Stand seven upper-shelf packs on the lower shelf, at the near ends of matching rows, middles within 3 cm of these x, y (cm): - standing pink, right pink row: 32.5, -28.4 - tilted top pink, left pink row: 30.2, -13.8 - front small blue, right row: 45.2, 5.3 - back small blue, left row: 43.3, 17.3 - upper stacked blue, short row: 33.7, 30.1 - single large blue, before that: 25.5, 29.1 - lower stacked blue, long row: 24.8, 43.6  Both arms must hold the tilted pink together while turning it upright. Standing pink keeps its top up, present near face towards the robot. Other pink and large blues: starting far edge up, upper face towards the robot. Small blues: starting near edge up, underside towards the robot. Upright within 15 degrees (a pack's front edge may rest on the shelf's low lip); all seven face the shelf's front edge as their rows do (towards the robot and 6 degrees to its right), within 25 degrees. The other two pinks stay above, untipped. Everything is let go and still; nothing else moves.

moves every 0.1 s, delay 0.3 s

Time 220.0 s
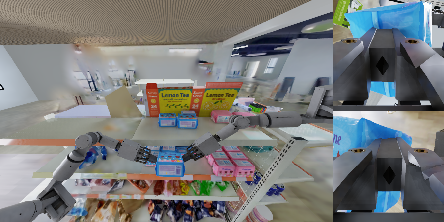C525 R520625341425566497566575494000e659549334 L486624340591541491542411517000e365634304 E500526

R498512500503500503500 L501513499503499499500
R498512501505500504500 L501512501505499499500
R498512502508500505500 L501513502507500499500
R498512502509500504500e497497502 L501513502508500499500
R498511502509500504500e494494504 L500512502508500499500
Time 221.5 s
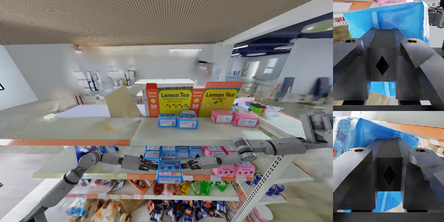C525 R520646345413544520549581533000e667578325 L485645344593536509537411475000e362642281 E500526

R499514501512499503500 L500513503512499501500
R499513501512498502500 L501512503512499501500
R499512501512499502500 L501512502512499502500
R499512501513499501500 L500512503513498502500
R499513501515500500500 L500513502514497503500
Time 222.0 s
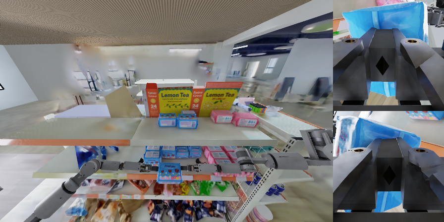C525 R520652347410536525544574550000e669593316 L485652345593534516538418457000e361644273 E500526

R499513502516500500500 L501512502515497504500
R500514500516501500500 L501512502516496505500
R499512502517501500500 L500512502516495504500
R499513501516501500500 L500513501516495504500
R499512501516501500500 L501513502516495504500
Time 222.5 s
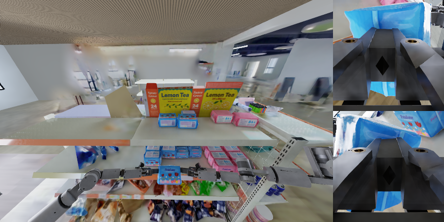C525 R520659349410528535544556570000e668608304 L485659348589534531546436438000e363645261 E500526

R499513501516501499500 L501513501517494503500
R499513501517502500500 L501512501517494503500
R499513500517502500500 L501513500516494502500
R499513499516501500500e486520477 L501512501516494502500
R498512501517501500500e483519480 L501513501516493501500
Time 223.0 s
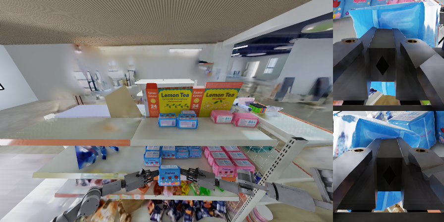C525 R520666352412516544547530583000e664623288 L485665349582527550556463426000e367645246 E500526

R498511501516502501500 L502512501516493501500
R498511503516503501500 L501511504515495500500
R498510505515503500500 L501509506515496499500
R499508507513505500500 L501506509513497500500
R499506509511506501500 L501502512512499500500
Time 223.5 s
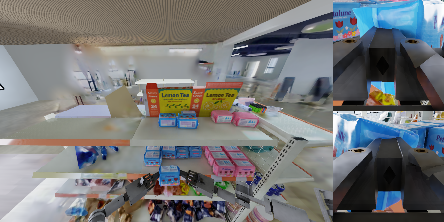C525 R520673353413503550550502587000e654635275 L485673350576512564566489425000e369644240 E500526

R499506509510506501500 L502503513511500499500
R498504511507504501500 L502502514507500499500
R498502512503502500500 L502500514503500500500
R499501512503501500500 L502499513502500500500
R499502512503501500500 L502500513502500499500
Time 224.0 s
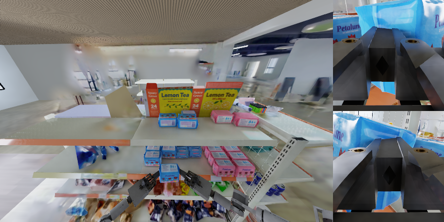C525 R520676358418491557558486580000e642642268 L485677357573499568568504427000e369646251 E500526

R498502513503502500500 L501500513502501499500
R498501512503501500500 L502500513502501500500
R499502510502501500500e494500512 L502499512502500500500
R499501510 L501499511502500499500
R498501508502501500500 L501500508
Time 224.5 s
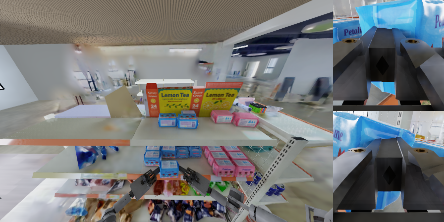C525 R520677366420489559560483578000e636644270 L485678364574496568568507427000e370646259 E500526

R498501507 L502499508
R499500506 L502499508
R499500506 L502499507
R498501506 L502499506
R499501505 L501499505
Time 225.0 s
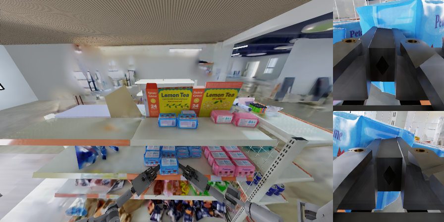C525 R520677371421487560562482577000e634644274 L485678369573495568568507427000e371647264 E500526

R499500504 L501499505
R498500504 L501499505
R498501503 L502499504
R499501503 L502499504
R499500503 L501499503
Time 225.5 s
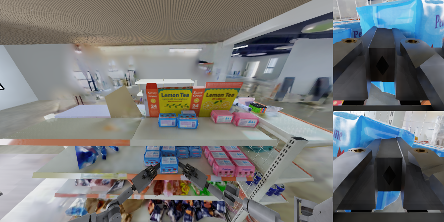C525 R520677374421487560562482577000e633644277 L485678373573495568568507427000e372647267 E500526

R498500502 L501499502
R499501502 L502499503
R499501502 L502499503
R499500502 L501499503
R499500502 L501499503
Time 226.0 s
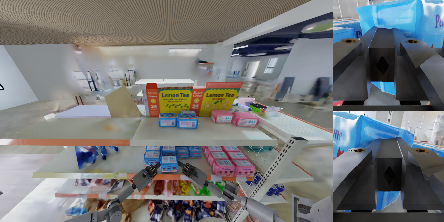C525 R520677376421487560562482577000e632644279 L485678374573495568568507427000e372647268 E500526

R498501502 L502499502
R498501502 L501499502
R499500502 L501499503
R499500502 L502499503
R499501501 L502499502
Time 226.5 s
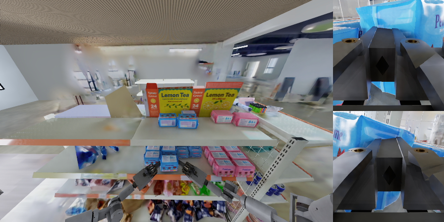C525 R520677377421487560562482577000e631643280 L485678376573495568568507427000e373647270 E500526

R499501500
hold
hold
hold
hold
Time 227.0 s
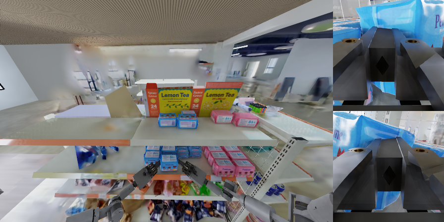C525 R521677378421487560562481577000e630643281 L485678377573495568568508427000e373646271 E500526

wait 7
R499506501 L501505501
R499512502 L501510503
R498513503 L502511503
R498513503 L501512503
R499508501 L501507502
R499504499 L502501500
R505502499 L496500499
R510501498 L489500499
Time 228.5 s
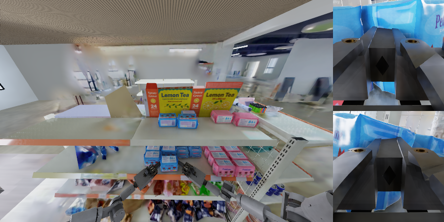C525 R520682379421486560561481577000e626644283 L485684379573494568568507427000e375646274 E500526

R513501498 L487500499
R507500493 L492500494
R502500488 L497499490
R501500486499500500500 L498499489
R501500486 L498500489
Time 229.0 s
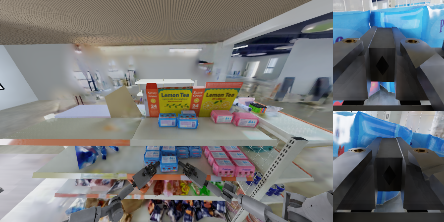C525 R523682377421486559561481577000e628644282 L482682378574493567568507427000e373646274 E500526

R500500486 L498500489
R500500486e509499494 L498499489
R500500486499500500500e509499494 L498499490
R501500487 L498500490
R496503491497500500500 L498501490
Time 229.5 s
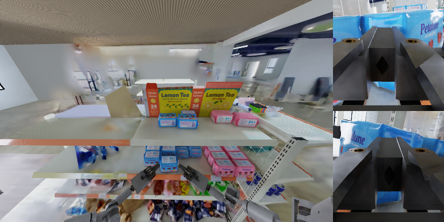C525 R522681370421486559561481577000e632644276 L481681371574493567567507426000e371646269 E500526

R490505496494500500500 L499502490501499500500
R487505496493500500500 L500502489
R487506496494501500500 L500501489
R488506496494501500500 L499502490
R488506496494500500500 L499502490
